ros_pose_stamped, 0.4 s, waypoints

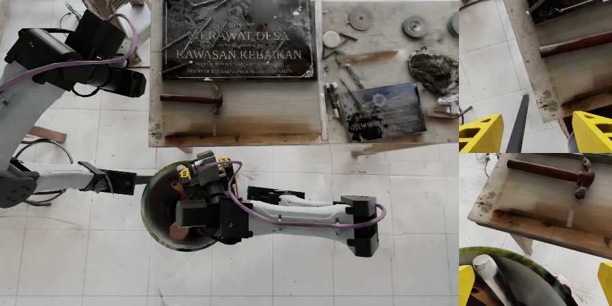R 85 -49 178, 64 36 -68, 43 -90 -7, 93. L 283 178 243, 28 -3 -96, -13 -99 0, 53. Camera 59 -98 817, 12 -3 -99, 11 -99 4
right_pose: {position: {x: 0.0850, y: -0.0486, z: 0.1781}, orientation: {x: -0.897, y: -0.188, z: -0.382, w: 0.118}}
right_gripper: {position: 0.0933}
left_pose: {position: {x: 0.2833, y: 0.1779, z: 0.2426}, orientation: {x: 0.988, y: -0.062, z: 0.142, w: 0.008}}
left_gripper: {position: 0.0527}

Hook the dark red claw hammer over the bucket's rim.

right_pose: {position: {x: 0.1518, y: -0.1466, z: 0.2222}, orientation: {x: -0.935, y: -0.145, z: -0.317, w: 0.058}}
right_gripper: {position: 0.0944}
left_pose: {position: {x: 0.2965, y: 0.0664, z: 0.1901}, orientation: {x: 0.993, y: -0.040, z: 0.111, w: 0.002}}
left_gripper: {position: 0.0518}
